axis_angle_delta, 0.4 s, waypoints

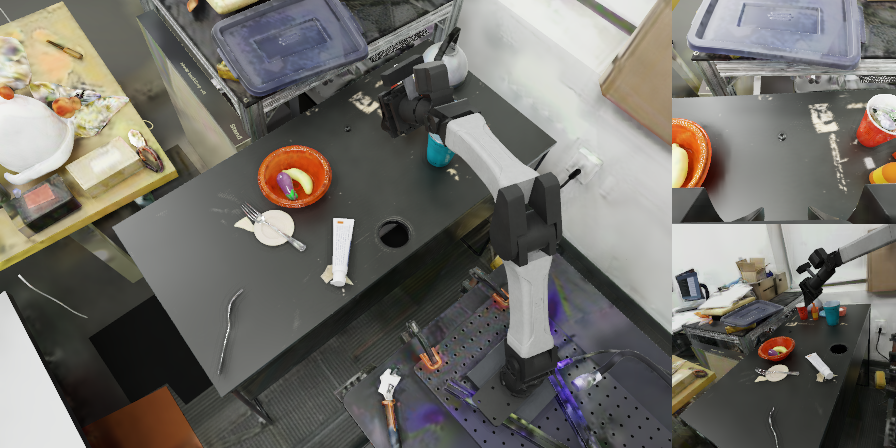R 569 -170 170, 79 -4 -61, -6 -100 -1, 38. Camera 100 398 1071, 35 -30 -89, -64 -77 1

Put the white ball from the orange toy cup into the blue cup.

position: -5.7 -10.1 1.9; rotation: 0.11 0.61 -0.78 13.5; gripper: 4.4
